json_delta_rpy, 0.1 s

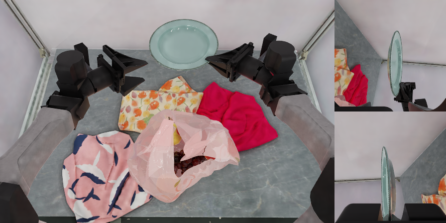R 503 -98 265, 69 69 -21, -12 -18 -98, 4. L 453 100 271, 67 -70 -25, 15 -20 97, 67. Camera 74 25 801, 43 0 -90, 1 -100 0

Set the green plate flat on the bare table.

{"right": {"position": {"x": 0.1, "y": -0.4, "z": -0.5}, "rotation": {"roll": 0.1, "pitch": 0.1, "yaw": 0.0}, "grip": 0.00}, "left": {"position": {"x": 5.8, "y": -6.8, "z": -1.8}, "rotation": {"roll": -0.3, "pitch": -0.3, "yaw": -0.1}, "grip": 0.92}}
